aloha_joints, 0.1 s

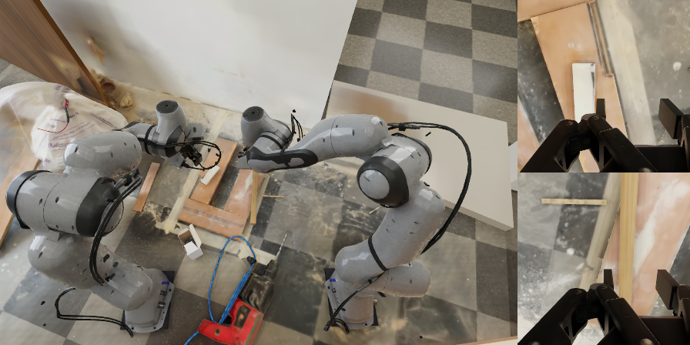R joints -13 26 53 -118 -27 130 59, 456 -32 136, -2 -1 -100, 7 100 -1, 50. L joints -29 5 13 -135 -2 139 19, 487 243 146, 0 -1 -100, 57 82 -1, 59. Camera -118 -38 1192, 46 0 -89, -2 -100 0
[-0.503, 0.079, 0.223, -2.351, -0.038, 2.424, 0.328, 0.67, -0.226, 0.454, 0.931, -2.064, -0.474, 2.268, 1.031, 0.56]

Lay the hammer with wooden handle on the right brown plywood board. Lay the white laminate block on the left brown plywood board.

[-0.503, 0.079, 0.223, -2.351, -0.038, 2.424, 0.328, 0.66, -0.323, 0.333, 1.000, -2.168, -0.390, 2.261, 0.955, 0.56]
